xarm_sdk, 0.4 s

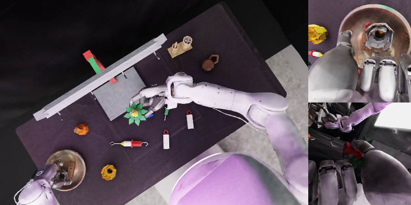R 433 65 201, -38 93 -1, -91 -37 21, 14, tips -47 -82 193, -45 -105 193, -27 -77 97, -7 -80 91, 11 -88 81. L 412 483 58, -37 3 -93, 92 14 -36, 79, tips -59 51 196, -60 143 197, -27 77 97, -6 80 92, 12 87 83. Camera 379 24 1045, 6 -5 -100, -58 -81 0
right.set_servo_cartesian([432.9, 65.0, 201.2, 92.6, 78.1, -155.3])
right.set_gripper_position(129)
right.move_thumb(-46.7, -82.2, 192.5)
right.move_index(-44.8, -105.0, 193.5)
right.move_middle(-27.1, -77.3, 96.5)
right.move_ring(-6.6, -79.8, 90.8)
right.move_little(11.0, -87.8, 80.8)
left.set_servo_cartesian([412.2, 483.5, 57.9, -158.9, -4.4, 96.7])
left.set_gripper_position(690)
left.move_thumb(-59.4, 51.1, 196.1)
left.move_index(-59.9, 142.6, 196.5)
left.move_middle(-27.2, 77.1, 97.1)
left.move_ring(-6.4, 80.3, 92.3)
left.move_little(12.0, 87.4, 83.2)

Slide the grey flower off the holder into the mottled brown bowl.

right.set_servo_cartesian([432.9, 65.0, 201.1, 92.4, 78.1, -155.6])
right.set_gripper_position(0)
right.move_thumb(-46.8, -82.0, 192.6)
left.set_servo_cartesian([418.1, 493.5, 77.8, -158.8, -4.4, 96.8])
left.set_gripper_position(718)
left.move_index(-59.5, 141.8, 196.6)
